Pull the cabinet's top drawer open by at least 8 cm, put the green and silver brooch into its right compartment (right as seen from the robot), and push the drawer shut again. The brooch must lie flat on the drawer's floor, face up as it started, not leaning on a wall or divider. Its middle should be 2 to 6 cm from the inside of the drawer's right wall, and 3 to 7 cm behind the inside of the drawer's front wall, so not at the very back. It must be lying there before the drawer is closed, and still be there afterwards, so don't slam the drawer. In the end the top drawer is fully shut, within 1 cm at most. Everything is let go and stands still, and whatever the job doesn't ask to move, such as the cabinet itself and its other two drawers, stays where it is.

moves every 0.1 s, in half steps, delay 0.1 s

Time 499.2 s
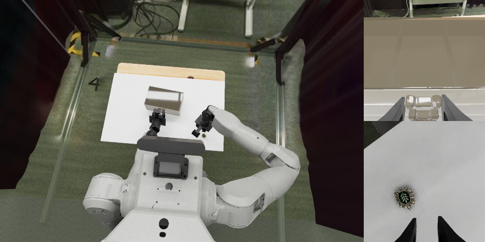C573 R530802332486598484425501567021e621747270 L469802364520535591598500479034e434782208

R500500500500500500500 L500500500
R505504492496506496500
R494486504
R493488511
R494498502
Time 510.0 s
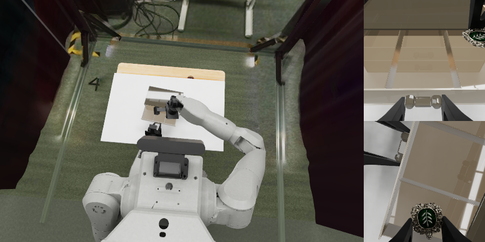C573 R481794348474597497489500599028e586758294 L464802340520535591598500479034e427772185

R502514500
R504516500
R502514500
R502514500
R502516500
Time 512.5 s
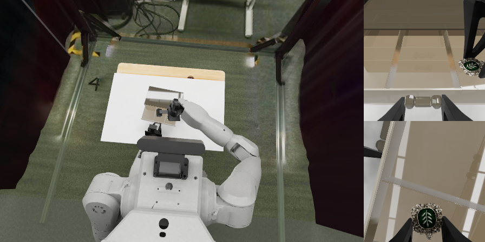C573 R483805348473596497490501599028e582766284 L464802340520535591598500479034e427772185

hold
hold
R498502500500500500514
R498502500500500500513
R500502500500500500510
hold
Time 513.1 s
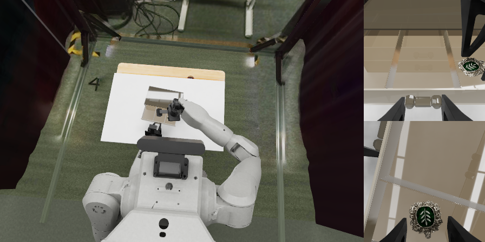C573 R483805349473596497490500600040e582767284 L464802340520535591598500479034e427772185

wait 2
R500498498
R500494500
R500488498
R500480502
R500466502
R500454504
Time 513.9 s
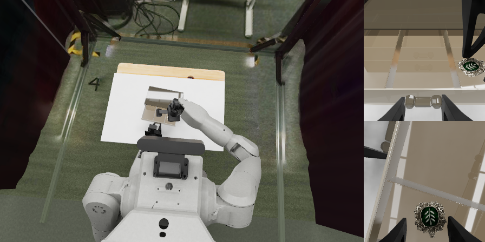C573 R483804348473596496490502599040e582766285 L464802340520535591598500479034e427772185

R501420510504496502500
R505396516502492504500
R508378523503484508500
R508376531503480512500
R508406525505484510500
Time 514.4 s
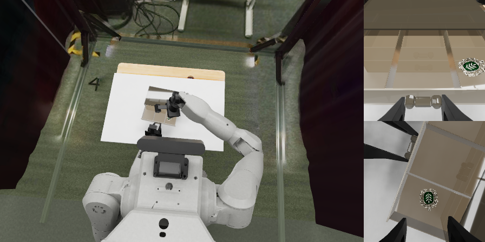C573 R483780350469595492480502598040e585758294 L464802340520535591598500479034e427772185

R505438516502490506500e527448540
R502474502e526460528
R508490503
R507490511
R502496504
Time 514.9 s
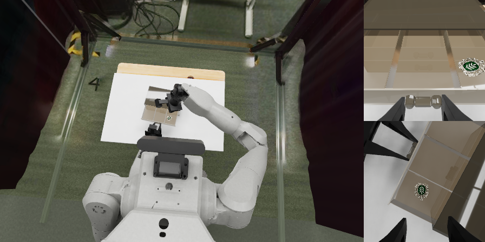C573 R483772352467594491475500597040e588751300 L464802340520535591598500479034e428772186

R502498502
hold
L501500508
L503500514
L506498530
L509500543
L512500555
L515500559
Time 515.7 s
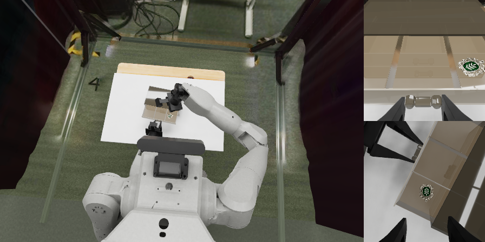C573 R484772352467594492475500597040e588751300 L465802345520535591598500478034e428774190

L515500559
L515500559
L512500551
L512500545
L509500533
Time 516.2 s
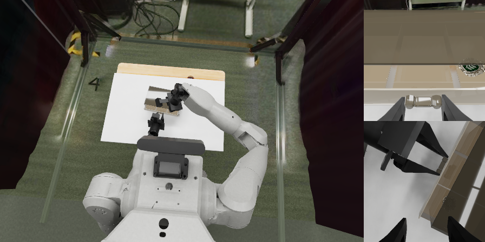C573 R484772352467594492475500597040e588751300 L468802359520535591598500478034e432780202

L508500527
L506500520
L505500514
L503500510
L503500508
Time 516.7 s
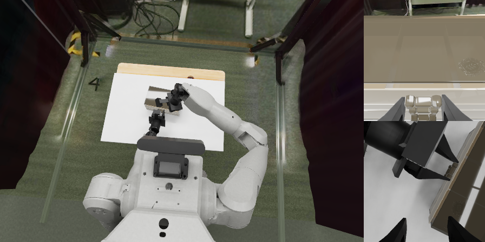C573 R484772352467594492475500597040e588751300 L469802363520535591598500478034e433782207

L502500506
L502500504
hold
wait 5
L500500500500500500536
L500500500500500500536
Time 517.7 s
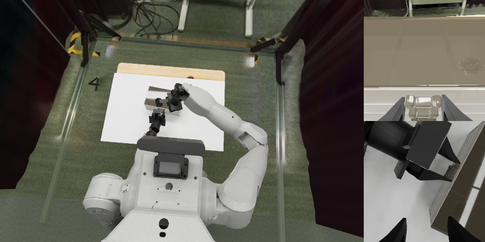C573 R484772352467594492475500597040e588751300 L469802363520535591598500479038e433782207

L502500500500502498527
L502500500500502498507
hold
hold
hold
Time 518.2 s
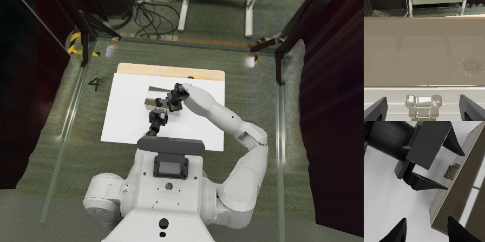C573 R484772352467594492475500597040e588751300 L469803363520536591598500478068e433782207

L502500498
hold
L497496486
L494492472
L488482447
L482484423
L482490429
L486494447
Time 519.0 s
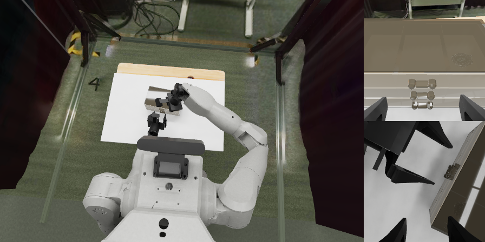C573 R484772352467594492475500597040e588751300 L467798352521535591598499478068e431779199

L492498475
L495494492
L498496500
hold
hold
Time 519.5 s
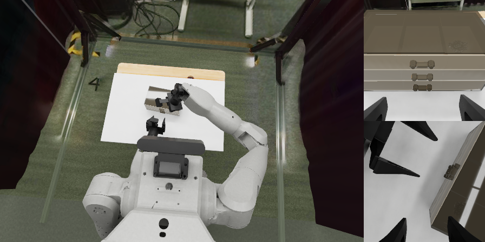C573 R484772352467594492475500597040e588751300 L466799349521536591598499478068e430776193

hold
hold
hold
hold
hold
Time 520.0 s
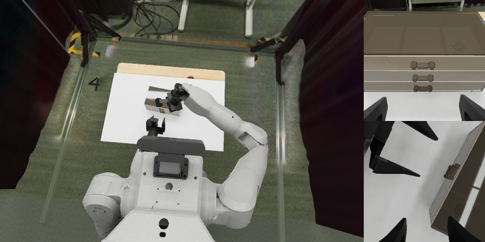C573 R484772352467594492475500597040e588751300 L466798349521536591598499478068e430776193

hold
hold
hold
hold
hold
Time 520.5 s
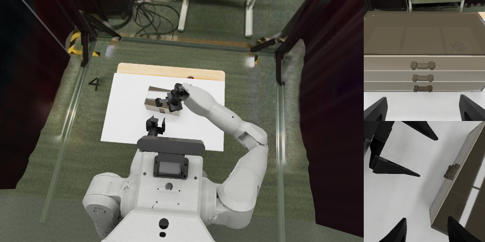C573 R484772352467594492475500597040e588751300 L466798349521536591598499478068e430776193

done
